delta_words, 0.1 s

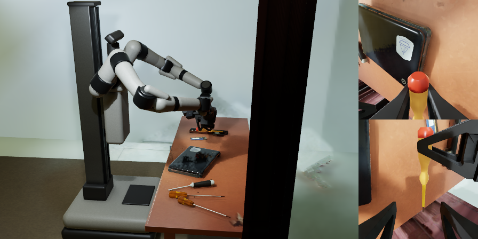R 157 669 1749, 17 78 60, 19 -62 76, 53. L 113 718 1816, -14 78 -61, 18 62 76, 19. Camera 823, 0 34 94, 100 0 0

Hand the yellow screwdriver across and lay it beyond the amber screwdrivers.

R right 1 down 14 away 20 tipaway 2 ccw 1 close 1 L right 0 tipnear 1 tipleft 1 close 8
